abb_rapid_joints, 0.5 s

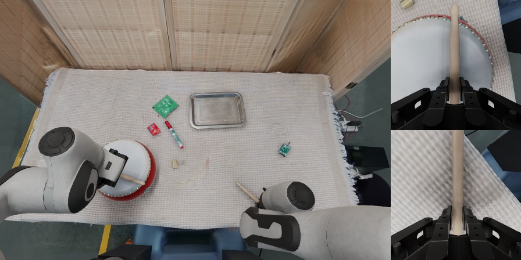R joints -10 6 2 -174 -3 180 80, 282 -283 20, 0 0 -100, -76 64 0, 15. L joints 1 -20 1 -165 1 144 63, 345 266 159, 0 0 -100, -96 27 0, 15. Camera 219 -14 889, 38 1 -92, 5 -100 2
T_ROB_R: MoveAbsJ [-9.9,5.7,1.8,-174.4,-2.9,180.2,80.3], vmax, fine, tool0;
T_ROB_R: g_MoveTo 14.9;
T_ROB_L: MoveAbsJ [1.4,-20.5,1.1,-164.7,0.7,144.3,62.8], vmax, fine, tool0;
T_ROB_L: g_MoveTo 14.8;

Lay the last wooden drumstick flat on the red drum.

T_ROB_R: MoveAbsJ [-9.5,5.4,1.9,-174.7,-2.8,180.2,80.6], vmax, fine, tool0;
T_ROB_R: g_MoveTo 0.0;
T_ROB_L: MoveAbsJ [1.3,-19.8,1.0,-164.7,0.6,145.1,62.6], vmax, fine, tool0;
T_ROB_L: g_MoveTo 30.6;
